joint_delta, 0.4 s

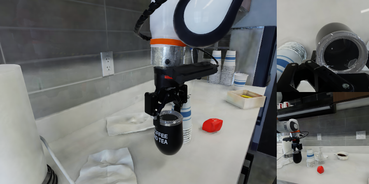R joints 18 -7 11 -148 1 140 31, 378 206 139, -2 -2 -100, 5 100 -3, 81. Camera 86 534 373, 76 -58 -31, -61 -79 -2

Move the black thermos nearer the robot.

R500408470361529562459460
